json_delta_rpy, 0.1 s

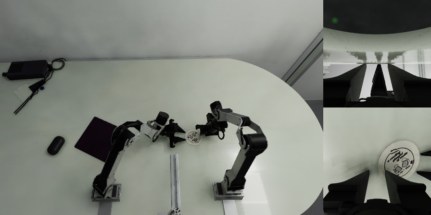R 296 -221 17, 3 25 -97, 2 97 25, 31. L 291 -108 10, -1 -87 -49, 100 -2 0, 43. Camera -150 47 1004, 54 -3 -84, -2 -100 2

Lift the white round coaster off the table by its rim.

{"right": {"position": {"x": 0.0, "y": 4.1, "z": 0.0}, "grip": 0.34}, "left": {"position": {"x": -0.4, "y": -1.1, "z": -0.8}, "grip": 0.47}}
